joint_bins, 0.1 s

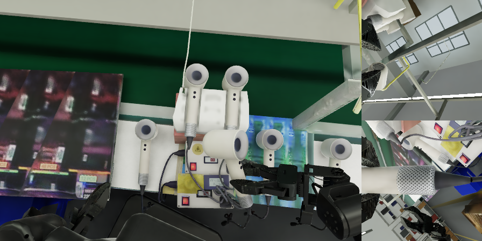R joints -48 -67 54 -113 106 -45 -58, 312 -91 322, -28 89 -37, -78 2 63, 38. L joints 81 16 -3 -125 74 -29 -64, 132 209 314, 91 -30 29, -39 -41 82, 32. Camera 173 5 1148, 26 12 -96, 43 -90 0

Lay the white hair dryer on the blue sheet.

126 123 128 135 133 125 126 0 130 125 129 137 145 128 118 85
